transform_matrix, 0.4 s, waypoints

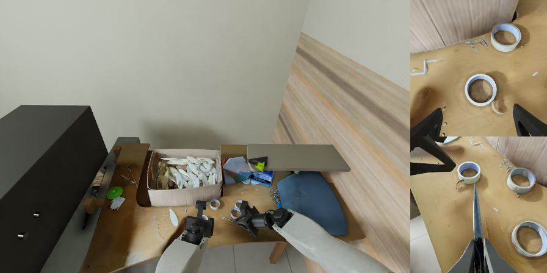R 630 -90 77, 32 72 -62, 92 -40 1, 9. L 639 70 68, 72 -10 -69, -14 -99 0, 70. Base. Camera 155 59 916, 79 -1 -61, 0 -100 1
right matrix: 0.245 0.915 0.320 0.630 0.570 -0.403 0.716 -0.090 0.784 0.007 -0.621 0.077; gripper: 0.009
left matrix: 0.684 -0.139 0.716 0.639 -0.097 -0.990 -0.099 0.070 0.723 -0.002 -0.691 0.068; gripper: 0.070
base: 0.000 0.000 0.000

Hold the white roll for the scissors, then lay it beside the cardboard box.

right matrix: 0.242 0.918 0.314 0.630 0.568 -0.397 0.721 -0.090 0.787 0.004 -0.617 0.077; gripper: 0.000
left matrix: 0.686 -0.129 0.716 0.663 -0.092 -0.992 -0.091 0.063 0.722 -0.003 -0.692 0.033; gripper: 0.065
base: 0.000 0.000 0.001
